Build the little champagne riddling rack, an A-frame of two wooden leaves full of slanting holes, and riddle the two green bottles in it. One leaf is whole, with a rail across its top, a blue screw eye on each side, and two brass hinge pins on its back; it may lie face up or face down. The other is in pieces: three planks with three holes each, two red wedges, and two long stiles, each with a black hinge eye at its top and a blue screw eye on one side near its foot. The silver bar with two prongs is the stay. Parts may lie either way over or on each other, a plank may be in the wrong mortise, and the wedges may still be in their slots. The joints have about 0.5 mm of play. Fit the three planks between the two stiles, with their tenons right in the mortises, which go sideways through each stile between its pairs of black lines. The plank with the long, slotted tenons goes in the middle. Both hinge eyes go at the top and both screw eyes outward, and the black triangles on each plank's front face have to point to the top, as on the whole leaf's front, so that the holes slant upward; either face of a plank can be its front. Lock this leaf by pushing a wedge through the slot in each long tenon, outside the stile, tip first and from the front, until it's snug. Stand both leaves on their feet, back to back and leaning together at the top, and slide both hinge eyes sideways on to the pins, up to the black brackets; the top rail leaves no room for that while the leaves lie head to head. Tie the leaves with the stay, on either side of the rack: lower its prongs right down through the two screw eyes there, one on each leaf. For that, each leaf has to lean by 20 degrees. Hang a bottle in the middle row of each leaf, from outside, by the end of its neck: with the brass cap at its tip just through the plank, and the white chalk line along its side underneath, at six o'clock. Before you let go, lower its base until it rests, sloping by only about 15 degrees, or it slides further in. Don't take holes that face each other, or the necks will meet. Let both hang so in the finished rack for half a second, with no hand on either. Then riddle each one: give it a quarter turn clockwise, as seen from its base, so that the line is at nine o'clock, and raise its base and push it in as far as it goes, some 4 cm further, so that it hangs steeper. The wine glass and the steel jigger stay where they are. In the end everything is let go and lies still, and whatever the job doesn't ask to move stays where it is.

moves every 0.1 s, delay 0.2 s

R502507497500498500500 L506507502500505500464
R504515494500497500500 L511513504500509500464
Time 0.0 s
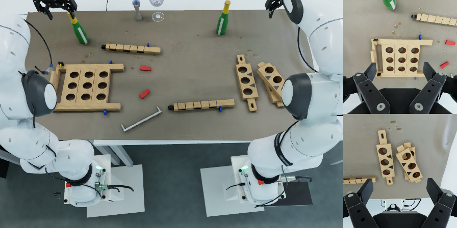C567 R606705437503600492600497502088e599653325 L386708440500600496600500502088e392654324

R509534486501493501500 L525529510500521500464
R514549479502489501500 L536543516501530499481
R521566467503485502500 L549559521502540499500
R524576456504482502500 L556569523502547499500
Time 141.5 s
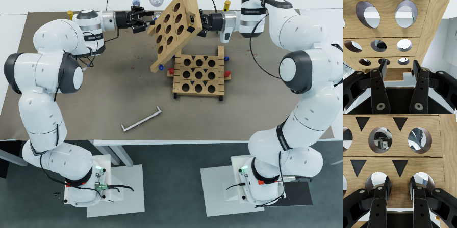C567 R507719445401493489511500401033e605666353 L478728463599502511489499599054e402668351

L500514485499501505500
L500514485499501504500
L500512488499500504500
L501508492
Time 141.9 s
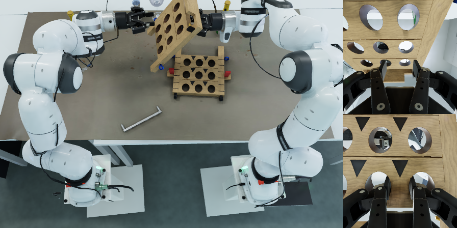C567 R507719445401493489511500401033e604666353 L478730461599504510490500600054e402667351

L501505496
L501502499
hold
L500501502
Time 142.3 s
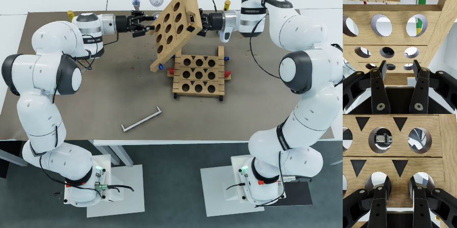C567 R507718445401492490511500401033e604666353 L478731458599506510490501600054e402666349

L500502502
L500501502
L500501502
L500501502
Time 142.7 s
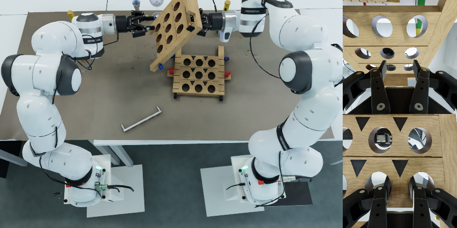C567 R506718445401492490510500401033e604666353 L478732459599507510490500599054e402666349

L501501502
L501501502
L501501502
L501501502
L501501502
L501501502
L501501502
L501501502
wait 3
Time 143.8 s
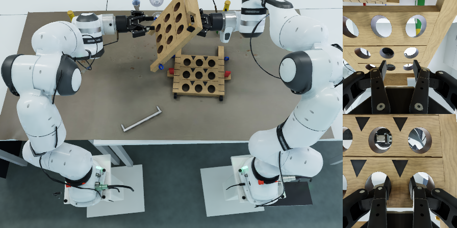C567 R507718445401492490510500401033e604665352 L478732459599507510490500599054e402666349

hold
hold
hold
hold
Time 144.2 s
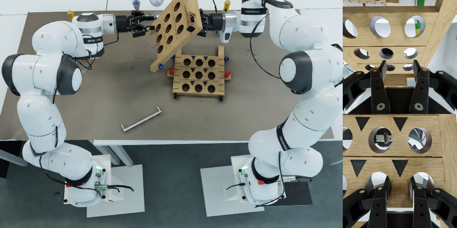C567 R507718445401492490510500401033e604665352 L478732459599507510490500599054e402666349

hold
R503495500 L503500495502501504500
R506490500500500499490 L507500491504501509500
R514476498500500497490 L515501483509503520500
R520464497500500495490 L521498475514505530500
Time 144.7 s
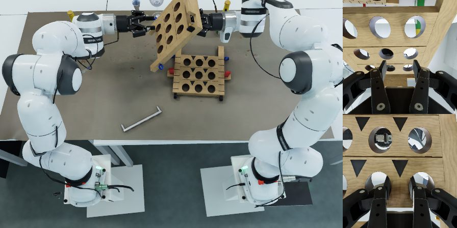C567 R507718445401493490510500400033e604665351 L479733459599509509491498600054e403665348

R531454494499500491490 L527493465518508540500
R539451491499500488490 L531489459520511547500
R550461488499500483490 L532488456520514550500
R559475486499500479490 L531489458519516549500
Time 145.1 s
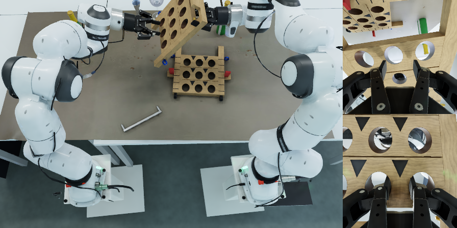C567 R514706445400496492508501400033e603661344 L487736451588546504506481598054e405662341

R546491489498500483490 L520493472513511534500
R551501490498501482490 L519497475511513534500
R558507490498501479490 L517504473509518540500
R569510489498501476490 L525503466510523544500
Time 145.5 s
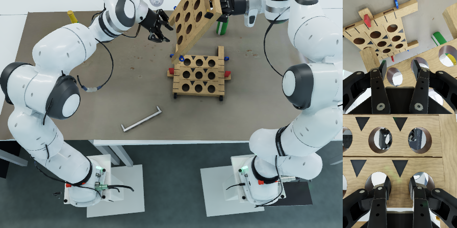C567 R528697442401511492508502400033e601656333 L497734439559581502534473590054e409658332

R578506490498502474490 L536499463510527545500
R581502491499503474490 L545500461516531538500
R581499493499504473490 L550502459521534532500
R580498494499504473490 L554504453528539524500
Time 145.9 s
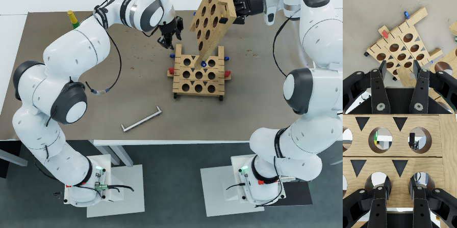C567 R547701438406532493508501400033e601654327 L506734426516599504569486571054e416660331

R580499494499504473490 L555503446532543519500
R581500495499504474490 L550510446531543515500
R583502495500504474490 L541519447529541514500
R581510497500505475490 L524539457522532512500
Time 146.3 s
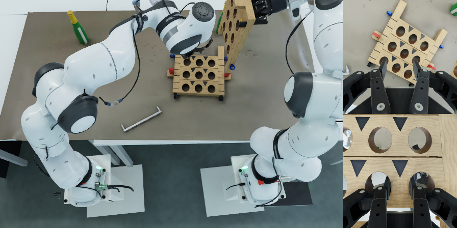C567 R568701434416554495507501400033e600652323 L527735411500594533594489531054e424662327

R579518497500505476490 L513554467517525509500
R570526498500504480490 L502571480511515506500
R563531499501503482490 L499583488507509504500
R551528502502503486490 L498583492504505503500
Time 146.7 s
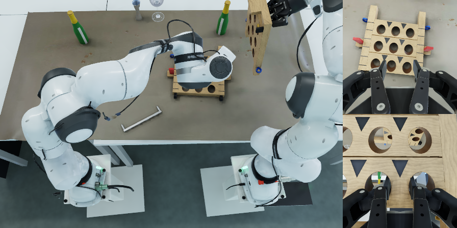C567 R587705431428570496505499400033e601652321 L537749399503585553600497499054e428663323

R542525504502503488490 L501578494503504502500
R532517505502503491490 L501558496502503501500
R527511505501502492490 L501540497
R524506506502502492490 L499519499
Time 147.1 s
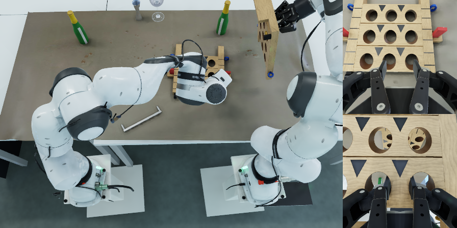C567 R594712430433574497504499400033e601652321 L537774397503583555600501493054e434666326

R524504506502502492490 L498504501
R523504506502502492490 L497497502502499498500
R523504506502502492490 L497496502502499498500
R520502505501502494490 L497496502
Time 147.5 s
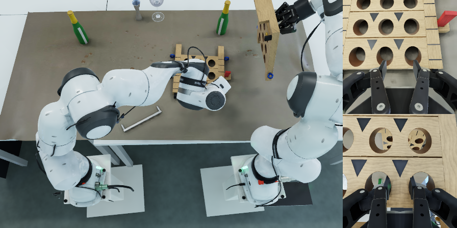C567 R595713430434575497503499400033e601652321 L538780396503584555600502492054e437669328

R513500504501501496490 L497496501
R506498503 L496497501
R500499503 L496497500
R497500502 L496498499
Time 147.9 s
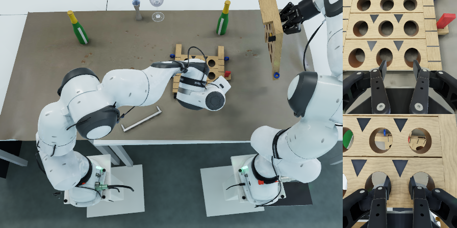C567 R601714431438578500501501400033e602652321 L538779397504583556600500493054e437669327

R498501501 L496498498
L496498498
L497499498
L498500499
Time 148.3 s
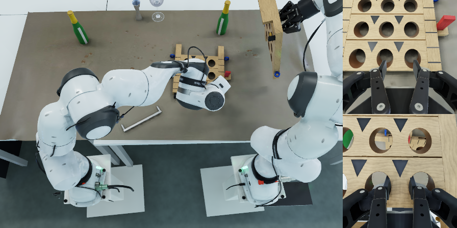C567 R600713431438579499502501400033e602652321 L538779397504583556600500493054e437669327

hold
hold
hold
hold
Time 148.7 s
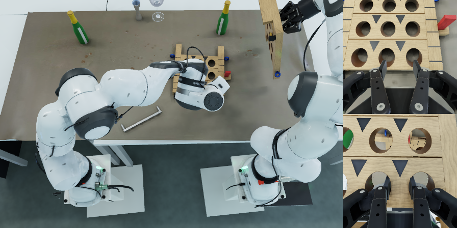C567 R600713431438579500502501400033e602652321 L537779396504583556600500493054e436668327

hold
hold
hold
L501502502
L501505504
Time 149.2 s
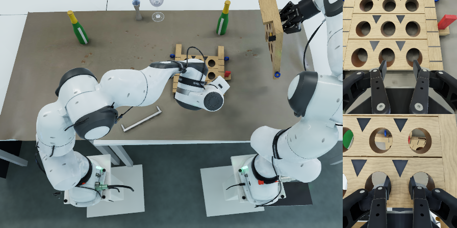C567 R601714431438578499502501400033e602652321 L537779396504583556600500493054e436668327

L501509506
L502514509
L503520511
L504525513
L505526514
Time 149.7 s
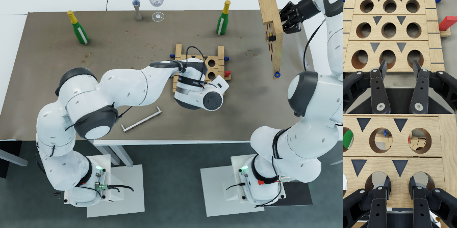C567 R601714431438578499502501400033e602652321 L536780398504582557600500493054e437669327

L507525516
L509521515
L509519515
L508518513
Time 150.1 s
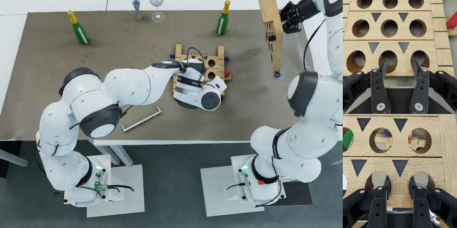C567 R601714431438578499502501400033e602652321 L536785401504582557600500493054e439671329

L508515511
L508511509
L507509507
L507507507
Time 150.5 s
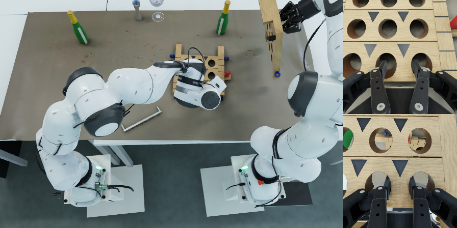C567 R600714431438578499502501400033e602652321 L536788403504582556600500493054e440672330

L507506506
L507506506
L506506506
L505505504
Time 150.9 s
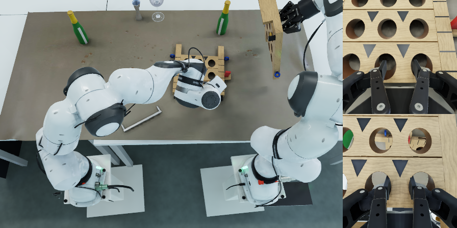C567 R600714431438578499502501400033e602652321 L536789403504582557600500493054e441673331

L504503501
L502500499
L501498498
L499498498
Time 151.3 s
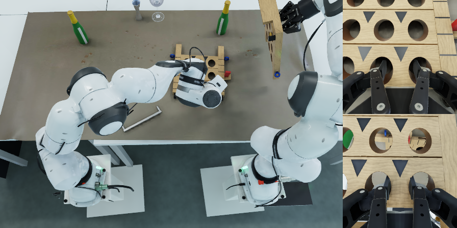C567 R600714431438578499502501400033e602652321 L538791405504583556600500493054e442675332

L498498499
L497498499
L497498499
L497498499
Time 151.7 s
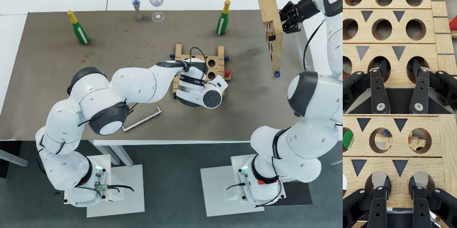C567 R600714431438578499502501400033e602652321 L538790405504583556600500493054e442675332

L497498499
L497498499
L497498499
L497498499
L497498499
L497498499
L497499499
L497499499
L498500499
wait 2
